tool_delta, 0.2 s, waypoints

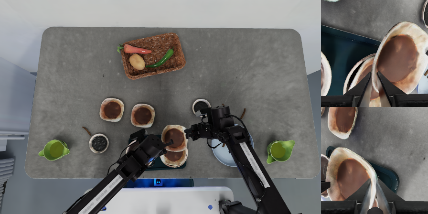R 122 753 31, -61 79 5, 77 59 24, 7. L 18 751 -27, 44 87 22, 80 -49 34, 8. Camera 853, 1 98 18, 100 -1 0

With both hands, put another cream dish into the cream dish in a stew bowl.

R462490498501501497493 L461487492500502498492
